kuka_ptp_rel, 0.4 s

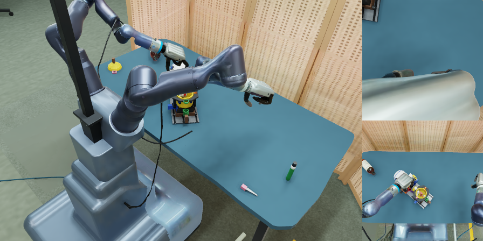R joints 52 -52 37 -119 27 83 -66, 448 -350 246, 25 20 -95, 85 -52 11, 30, tips -11 91 120, -27 116 148, -30 77 98, -43 78 81, -58 81 72. L joints -63 -64 -27 -111 6 35 75, 435 83 193, -7 -20 -98, 85 -52 4, 55, tips -2 84 128, 14 127 150, 17 78 90, 32 83 76, 51 85 69. Camera -399 -758 994, 52 50 -69, 70 -71 1

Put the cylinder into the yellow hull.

R: PTP_REL {A1 -5.63, A2 -6.12, A3 -3.16, A4 1.15, A5 -8.62, A6 7.03, A7 9.81}
R: GRIP(29.2)
L: PTP_REL {A1 7.24, A2 0.46, A3 0.96, A4 -8.34, A5 4.84, A6 14.50, A7 -2.02}
L: GRIP(60.1)
